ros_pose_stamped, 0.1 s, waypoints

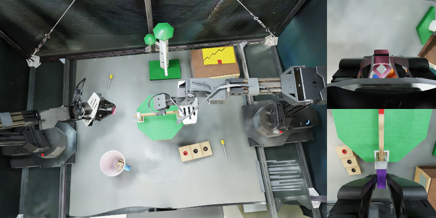R 44 -112 201, -1 -3 -100, 100 -1 -1, 16. L 117 200 71, 27 -62 -74, 54 -53 65, 27. Camera -184 -12 1019, 28 -1 -96, -9 -100 -1
right_pose: {position: {x: 0.0439, y: -0.1118, z: 0.2005}, orientation: {x: 0.710, y: 0.704, z: -0.013, w: 0.009}}
right_gripper: {position: 0.0155}
left_pose: {position: {x: 0.1173, y: 0.2001, z: 0.0708}, orientation: {x: 0.876, y: 0.320, z: 0.021, w: 0.362}}
left_gripper: {position: 0.0271}

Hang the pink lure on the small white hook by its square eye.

right_pose: {position: {x: 0.0440, y: -0.1124, z: 0.2005}, orientation: {x: 0.710, y: 0.704, z: -0.011, w: 0.004}}
right_gripper: {position: 0.0000}
left_pose: {position: {x: 0.0952, y: 0.1857, z: 0.0841}, orientation: {x: 0.829, y: 0.404, z: -0.065, w: 0.381}}
left_gripper: {position: 0.0000}
